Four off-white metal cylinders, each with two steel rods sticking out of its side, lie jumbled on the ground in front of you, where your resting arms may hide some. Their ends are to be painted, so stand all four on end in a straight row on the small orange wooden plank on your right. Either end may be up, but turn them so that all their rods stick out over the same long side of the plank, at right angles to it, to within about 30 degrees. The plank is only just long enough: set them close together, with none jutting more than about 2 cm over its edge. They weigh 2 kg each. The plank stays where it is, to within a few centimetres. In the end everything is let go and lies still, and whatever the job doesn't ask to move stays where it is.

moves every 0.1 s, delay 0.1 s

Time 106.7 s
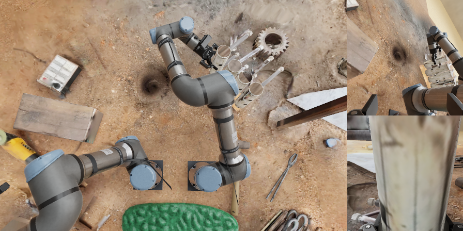C578 R564773380578526444441500419072 L348698232558547567561421502088

R502499499
hold
hold
hold
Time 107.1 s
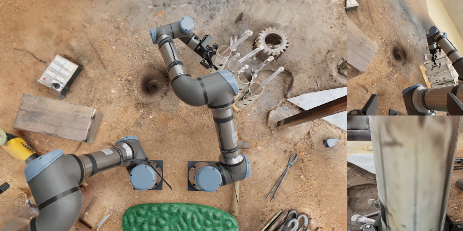C578 R565773380579525443442500419072 L348698232558547567561421502088

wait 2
R500501499
R501502499
R501502498
R502502498
R502502498
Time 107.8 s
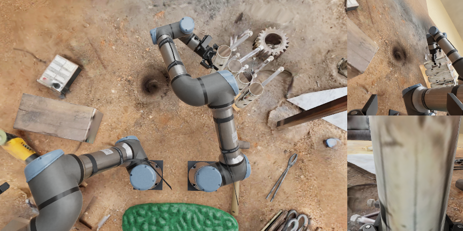C578 R565773379579525443442500419072 L348698232558547567561421502088

R502501498
R503501498
R503501498
R503501498
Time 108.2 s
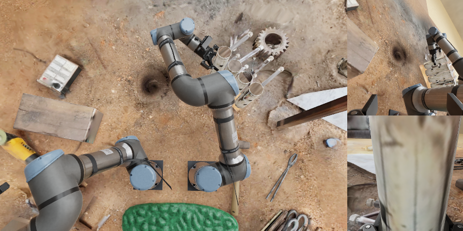C578 R565774379579525443442500419072 L348698232558547567561421502088

R502501498
R502501498
R502501498
R502501499
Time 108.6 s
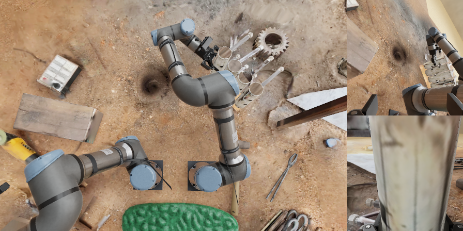C578 R566775378579525443442500419072 L348698232558547567561421502088

R502501499
R502501499
R502502499
R501502499
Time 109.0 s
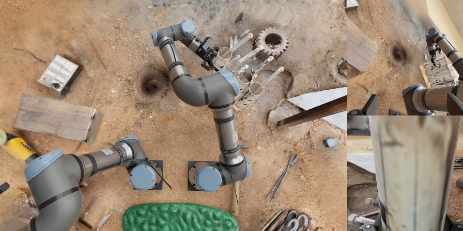C578 R566776378579525443442500419072 L348698232558547567561421502088

hold
R500501500
R500501500
R500501500
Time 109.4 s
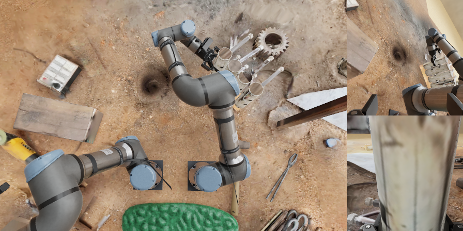C578 R566776378579525443442500419072 L348698232558547567561421502088

R500502500
R500502500
R500503500
R500503500
R500503500
R500503500
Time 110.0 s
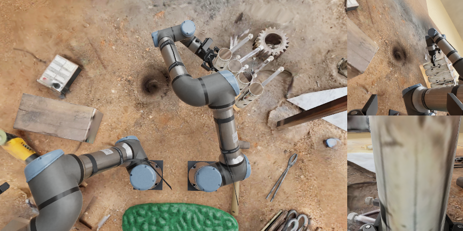C578 R566777378578525443442500419072 L348698232558547567561421502088

R500504500
R500504500
R500503500
R500503500
